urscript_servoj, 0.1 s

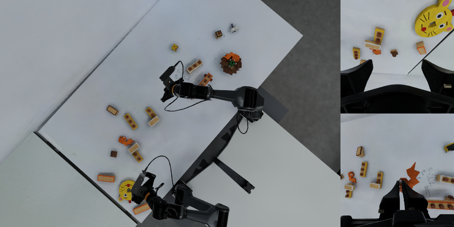R joints 33 108 -102 -8 63 39, 410 -59 163, 35 15 -93, 0 -99 -16, 6. L joints 31 47 -40 -17 53 27, 213 368 170, 56 11 -82, -19 98 0, 100. Camera 284 52 1340, 3 -3 -100, -75 -66 0
servoj([0.5720, 1.8913, -1.7827, -0.1376, 1.0973, 0.6730]) # right
rq_move(239) # right
servoj([0.5360, 0.8284, -0.7061, -0.2901, 0.9221, 0.4752]) # left
rq_move(0) # left

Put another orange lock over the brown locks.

servoj([0.5110, 1.8254, -1.7109, -0.1422, 1.1004, 0.6849]) # right
rq_move(255) # right
